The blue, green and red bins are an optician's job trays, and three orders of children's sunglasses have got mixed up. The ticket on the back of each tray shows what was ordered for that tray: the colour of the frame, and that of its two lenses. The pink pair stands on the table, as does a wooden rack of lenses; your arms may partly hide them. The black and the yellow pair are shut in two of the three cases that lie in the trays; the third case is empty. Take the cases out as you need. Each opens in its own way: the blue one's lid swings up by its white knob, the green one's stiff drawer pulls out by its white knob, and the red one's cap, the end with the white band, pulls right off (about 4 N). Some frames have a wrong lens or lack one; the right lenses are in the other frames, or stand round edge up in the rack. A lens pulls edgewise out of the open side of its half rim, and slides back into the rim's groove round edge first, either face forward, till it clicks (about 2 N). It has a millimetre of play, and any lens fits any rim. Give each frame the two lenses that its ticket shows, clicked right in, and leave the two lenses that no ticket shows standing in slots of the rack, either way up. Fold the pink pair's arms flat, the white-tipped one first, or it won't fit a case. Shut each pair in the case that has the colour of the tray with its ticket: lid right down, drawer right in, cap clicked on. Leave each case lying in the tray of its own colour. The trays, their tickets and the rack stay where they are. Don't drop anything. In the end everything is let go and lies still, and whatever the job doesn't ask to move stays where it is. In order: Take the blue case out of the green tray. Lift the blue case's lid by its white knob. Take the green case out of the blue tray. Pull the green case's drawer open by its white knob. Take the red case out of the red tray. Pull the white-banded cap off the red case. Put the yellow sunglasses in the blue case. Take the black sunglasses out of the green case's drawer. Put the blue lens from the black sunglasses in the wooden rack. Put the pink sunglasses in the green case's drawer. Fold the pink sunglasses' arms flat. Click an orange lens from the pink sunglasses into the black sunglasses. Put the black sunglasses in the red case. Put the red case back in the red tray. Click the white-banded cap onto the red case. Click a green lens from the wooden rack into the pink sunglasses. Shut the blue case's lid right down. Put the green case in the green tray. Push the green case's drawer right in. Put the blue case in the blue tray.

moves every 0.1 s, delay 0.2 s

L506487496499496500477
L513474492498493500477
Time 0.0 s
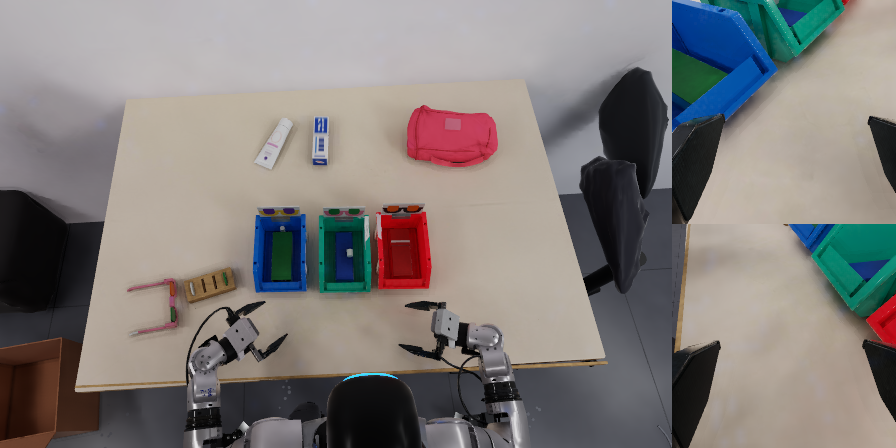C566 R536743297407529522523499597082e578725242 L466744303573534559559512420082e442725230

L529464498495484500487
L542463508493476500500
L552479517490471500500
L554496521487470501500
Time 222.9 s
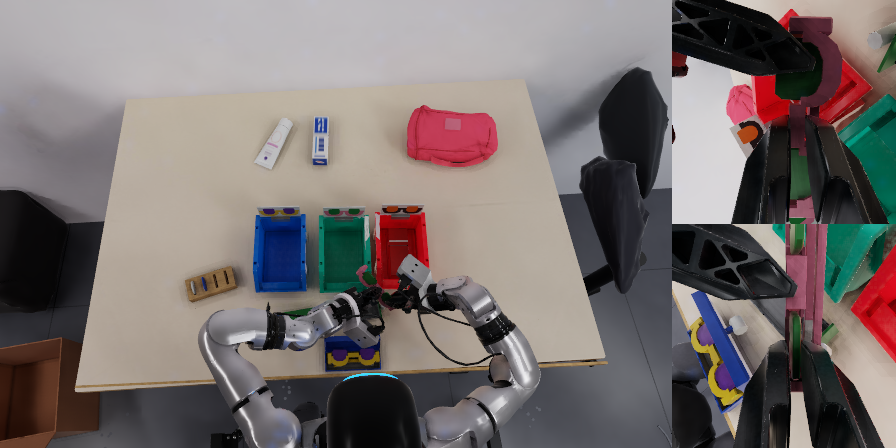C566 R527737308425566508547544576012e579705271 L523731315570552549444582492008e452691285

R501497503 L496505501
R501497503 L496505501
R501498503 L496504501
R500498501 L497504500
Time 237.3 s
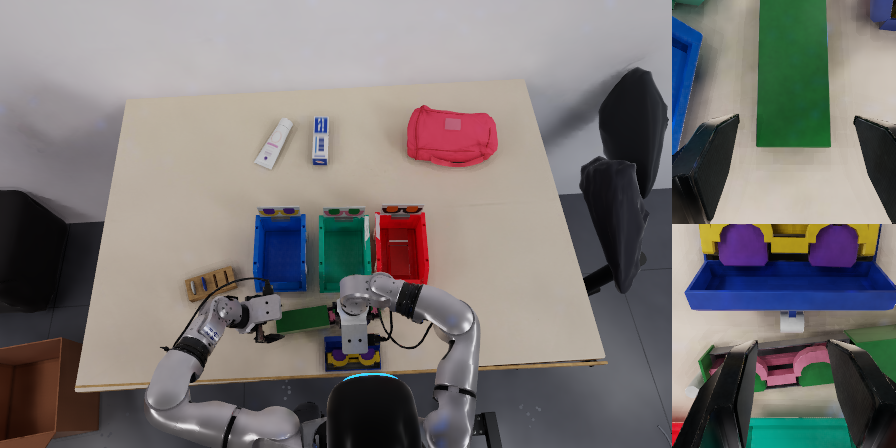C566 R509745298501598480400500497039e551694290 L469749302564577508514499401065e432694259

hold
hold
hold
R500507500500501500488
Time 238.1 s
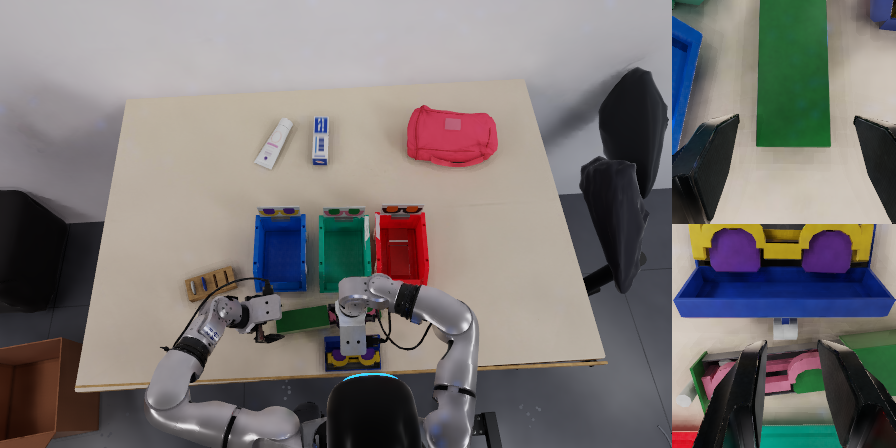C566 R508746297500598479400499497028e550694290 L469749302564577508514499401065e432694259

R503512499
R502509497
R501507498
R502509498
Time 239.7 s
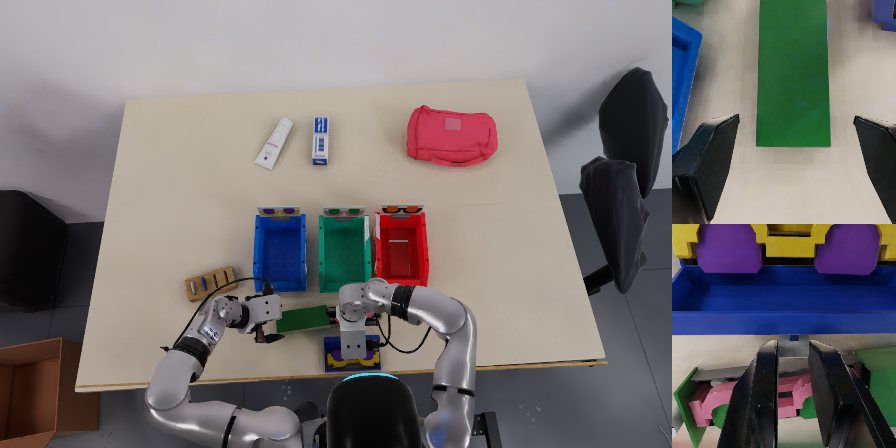C566 R509753297500598480400500497015e549693290 L469749302564577508514499401065e432694259

hold
R501496496
R500490494
R500485492
R498483492
R498484491
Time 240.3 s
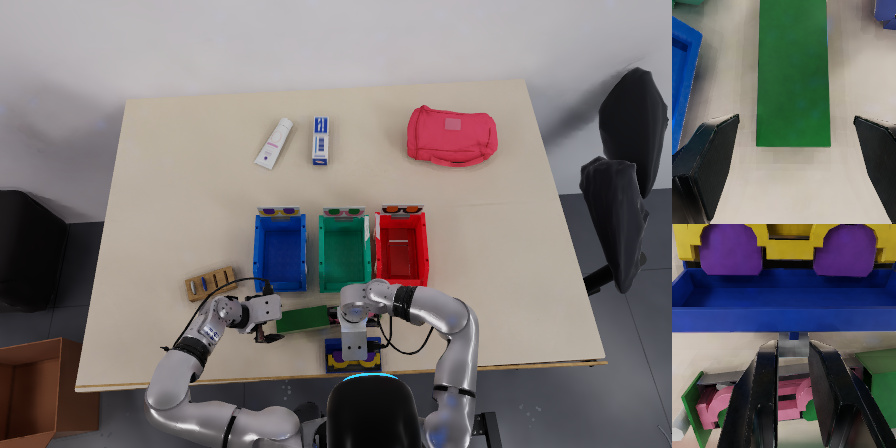C566 R510751295500598479400500498015e550692290 L469749302564577508514499401065e432694259

R498486490
R499489488e502484498
R498492486e501485498
R500496484
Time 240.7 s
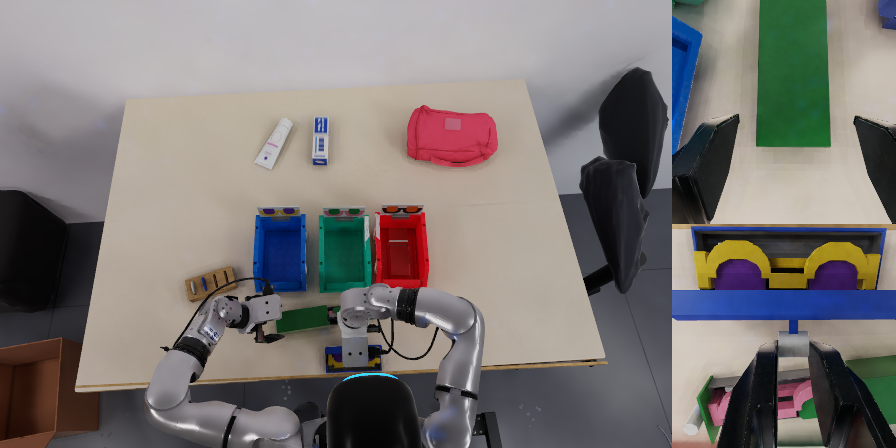C566 R510747292501598479400500497016e551689290 L469749302564577508514499401065e432694259

R500499483
R500500485
R499501485
R500504487
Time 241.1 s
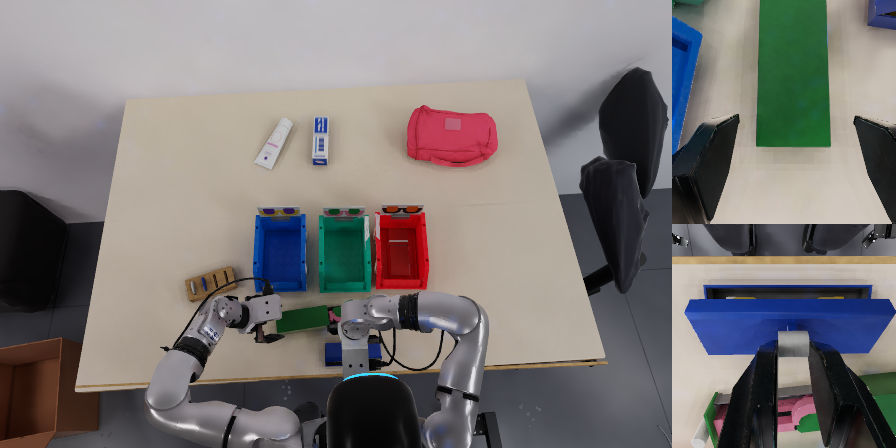C566 R510746285501598479400500497016e552685289 L469750302564577508514499401065e432694259

R500505490
R500505493
R499504496
R499505498
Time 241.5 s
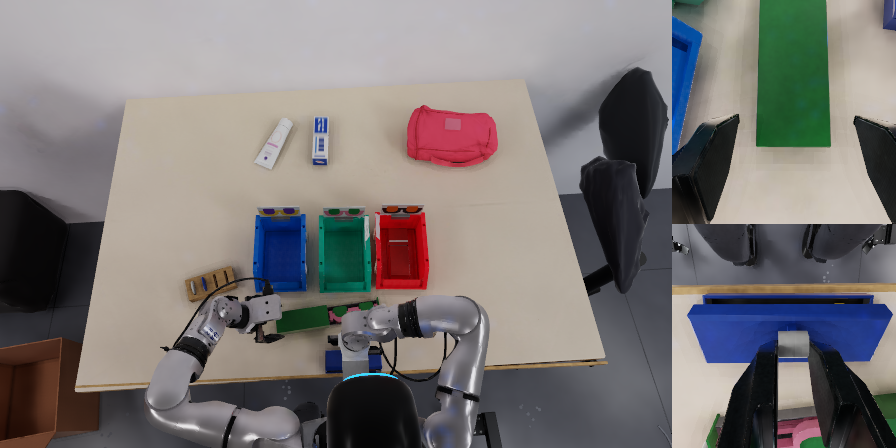C566 R510747280500598478400500498016e552686289 L469750302564577508514499401065e432694259

R500506499
R500508499
R500508500
R500506501
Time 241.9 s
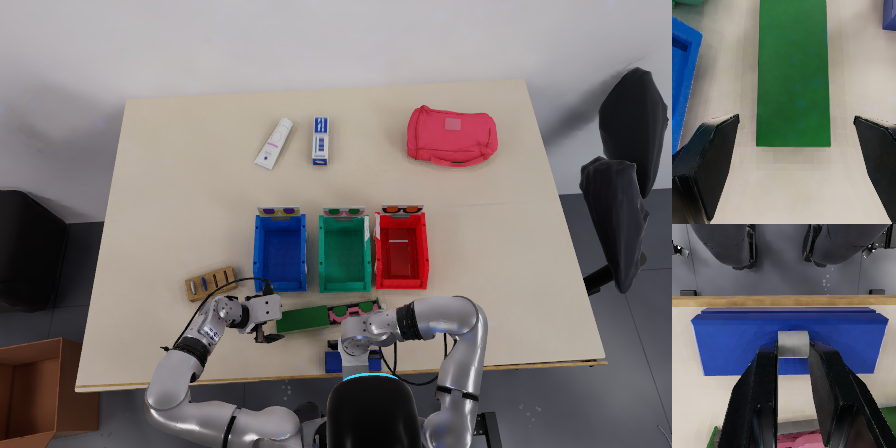C566 R510749279500597478400500498016e552686290 L469750302564577508514499401065e432694259

R500504502
R500504502
R500504502
R500504502
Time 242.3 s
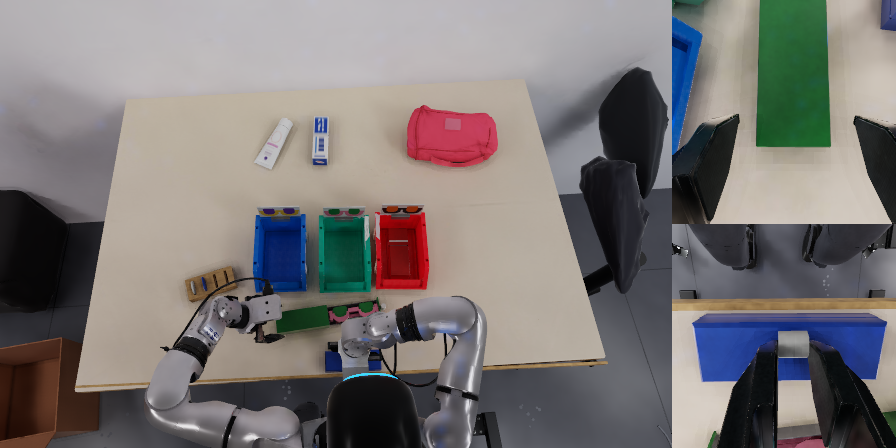C566 R510750278500598478400500497016e551687290 L469750302564577508514499401065e432694259

R500504502
R500504502
R500504502
R500504502
R500504501
R500504501
R500504501
R500504502
R500504502502500500514
R500504502502500500512
R500503501502500500509
R499500502
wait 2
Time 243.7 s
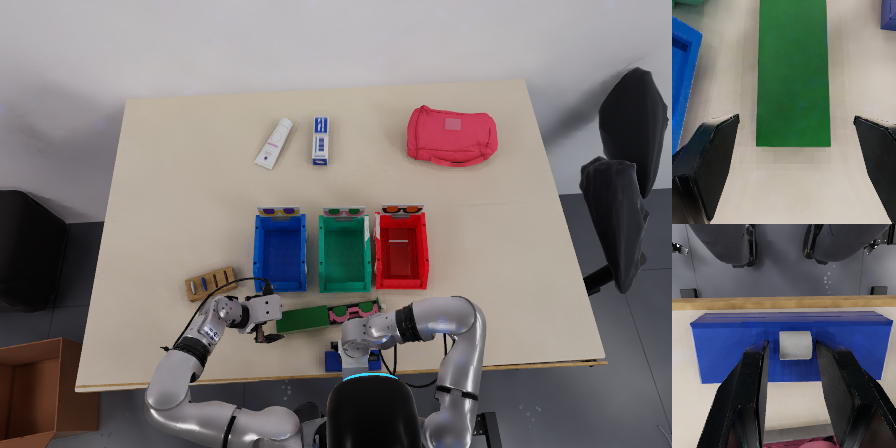C566 R510751279501598479400500498026e551687290 L469750302564577508514499401065e432694259

hold
hold
hold
hold
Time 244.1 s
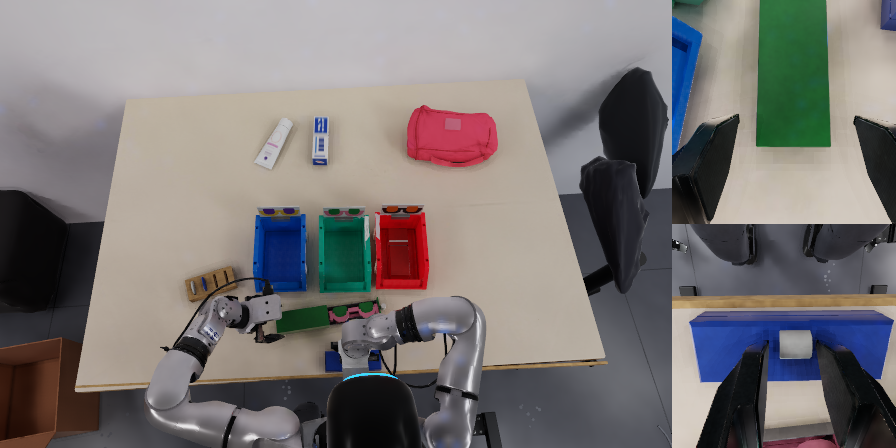C566 R510751279501598480400500498027e552687290 L469750302564577508514499401065e432694259

R499488502 L504506501500499500492
R499478504 L507511502500499500492
R500474503 L508513502500500500495
R500483500 L504509501
R500492499 L504509501
R500497499 L506510501
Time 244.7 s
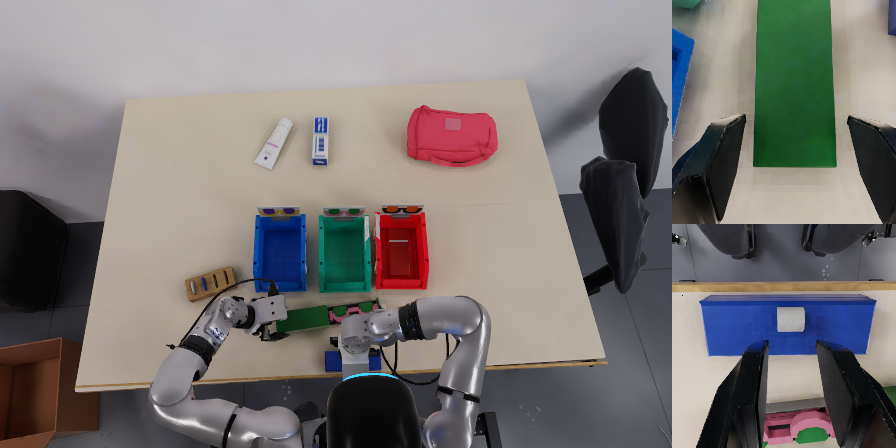C566 R510745281500598482400500498027e552684289 L472753303564576508514498401058e433696261

L507510501
L504507501
L503506501
L503506500
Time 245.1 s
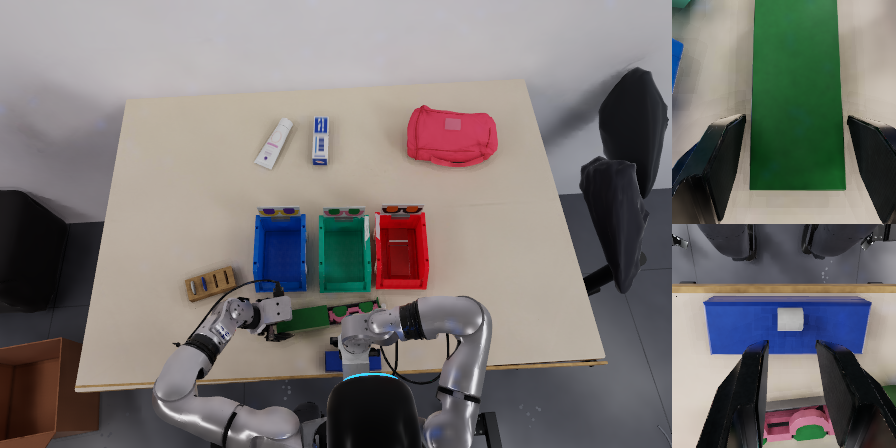C566 R510744280500598481400500497027e552683289 L474756303564576508514499401058e433698262

L504507500
L505507500
L505507501
L502505500500499501460
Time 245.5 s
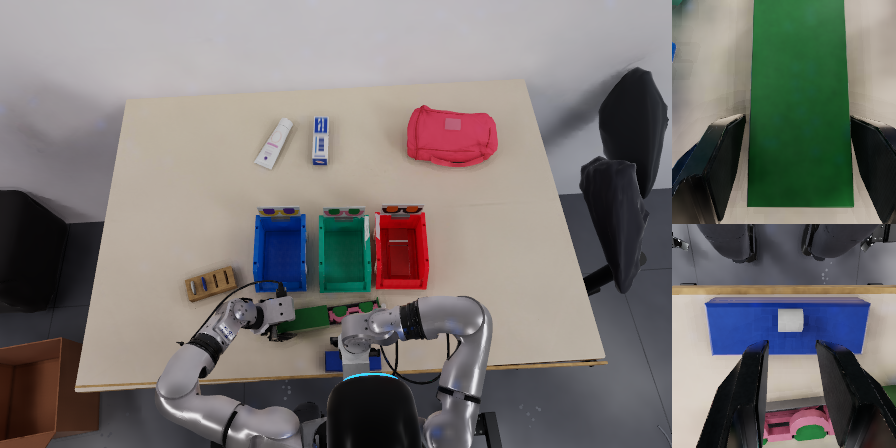C566 R510743280500598480400500497027e553683289 L476758304564576508515499401058e434700263

L500502500500499501460
L500501500500500500460
L499501499500500500460
L499501499500500500460
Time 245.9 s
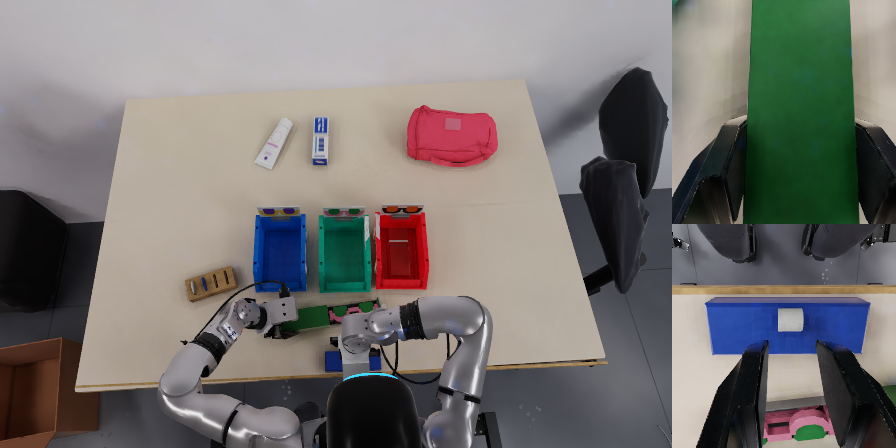C566 R510743280500598480400500497027e553683289 L477759304564576509515499401047e434701263

hold
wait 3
R508493506497505503500
R516485513494511505500
R524477519489517509500
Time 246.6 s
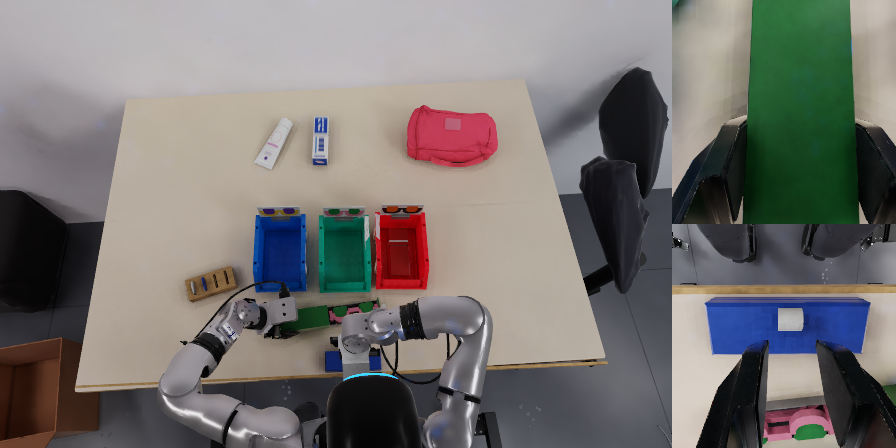C566 R510743281500598480400499498027e554683288 L477759304564576509515499401047e434701263

R527474520486520512500
R524479518485523514500
R517485514485523515500
R511493509485523514500
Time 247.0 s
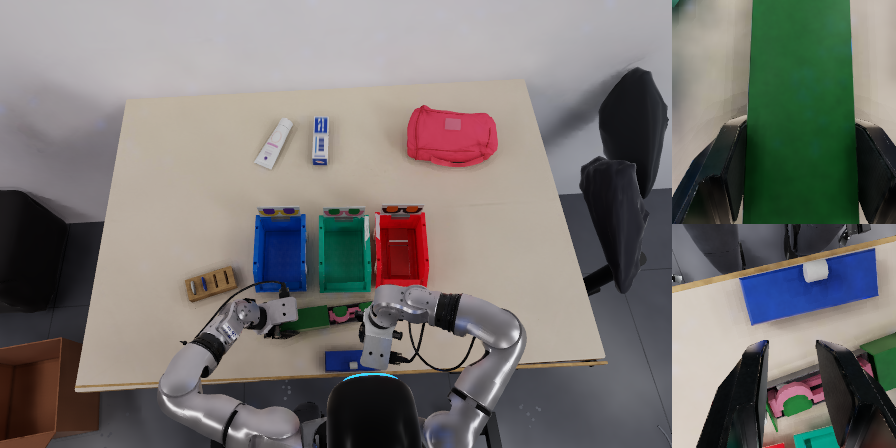C566 R521735289481593470404489527027e567682282 L477759304564576509515499401047e434701263

R507497508486524514500
R505500507486524514500
R505501507486525515500
R506501507486525515500 L500494500
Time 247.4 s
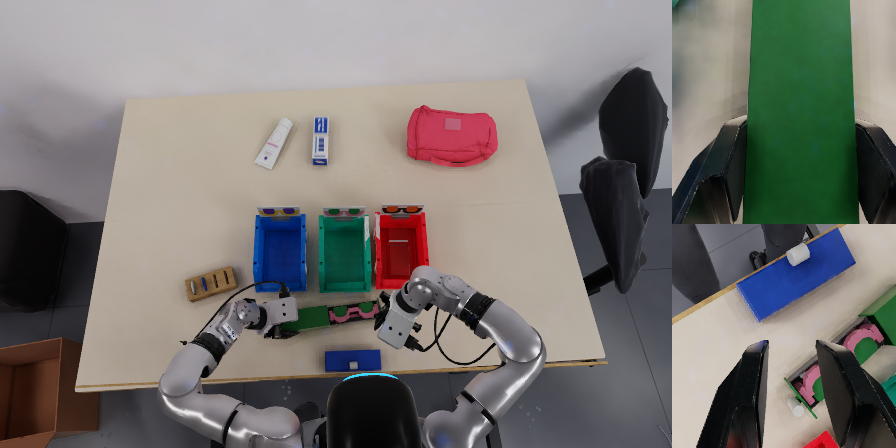C566 R524733292459584464417482553027e574684277 L477759304564576509515499401047e434700263

R506502508486526514500 L500487500
R506501508486525514500 L497475498
R506501508485526514500 L496464497
R507501509486526514500 L489455490502503497490
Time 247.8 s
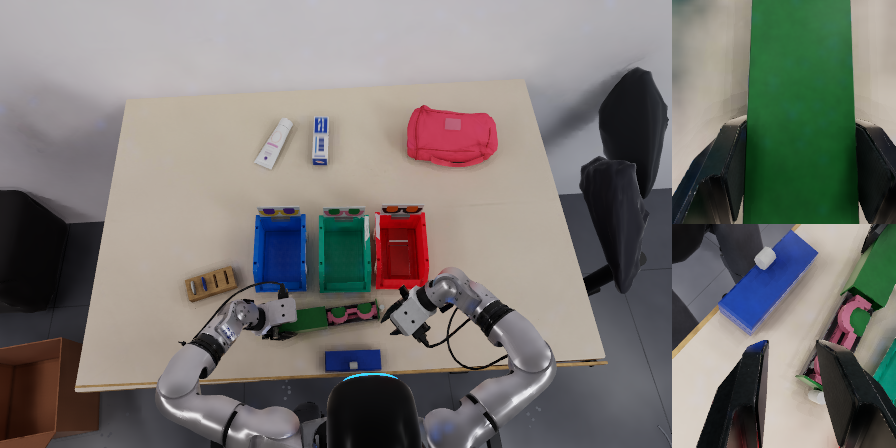C566 R527734295436569468441482579027e579688273 L475758303562578508515498401047e433698262

R507501509486526514500 L484452484502506496490
R508501509486526514500 L497458489503508495490
R508501509486526514500 L517466497503511494490
R506501508488520512500 L527480506503509495490
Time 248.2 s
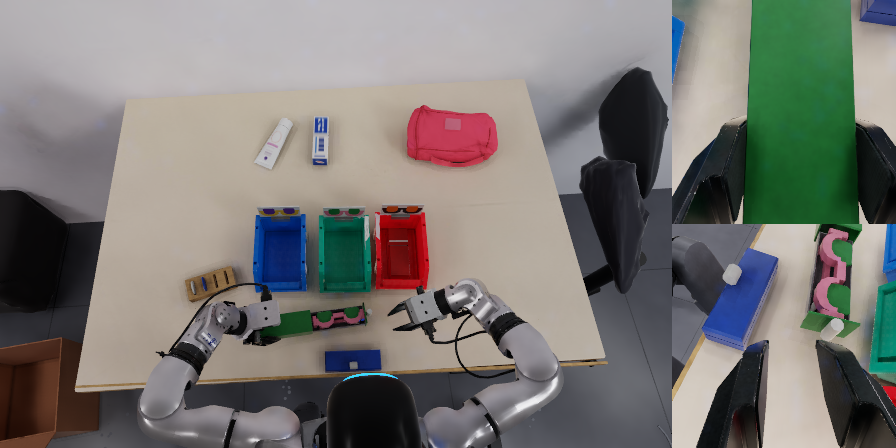C566 R529735297417553481471490595027e582690269 L467746298560580506514497401047e431689256

R504501506491515509500 L526490511502506497490
R502501503495508505500 L519495509502503498490
R501502500498504502500 L509494507503502499490
R501502499 L504493505503501498490
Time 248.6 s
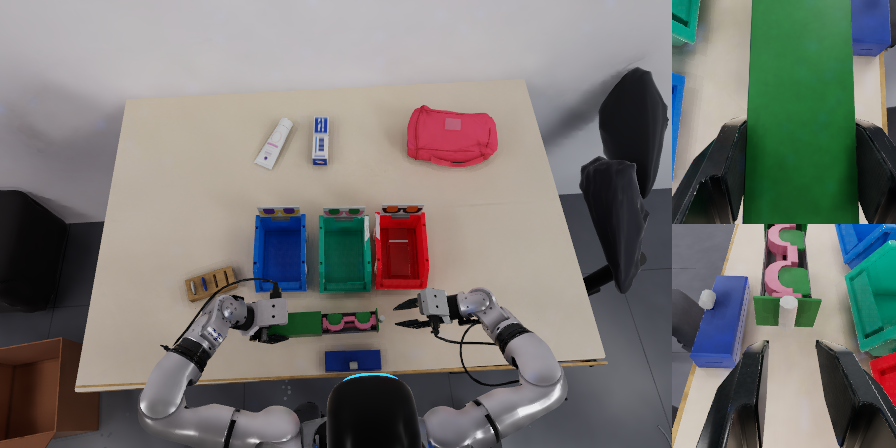C566 R531735300408540495495501600027e583692266 L475741298563578500505496400047e432689257

R501502498 L505492505503501498490
R501503498 L505492505503501497490
R501503498 L505492505503501497490
R500502498 L505493504502501498490
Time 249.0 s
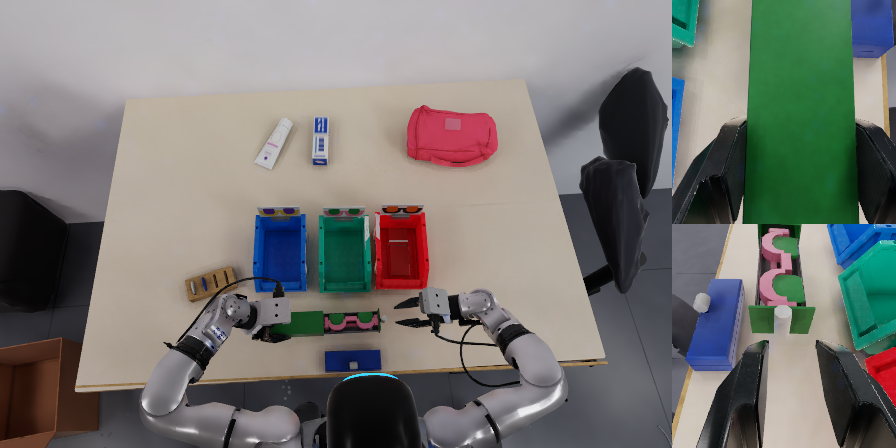C566 R531735301408540497497500600027e583692266 L475741298563578500505496400047e432689258

L504495503
L502498501
hold
hold
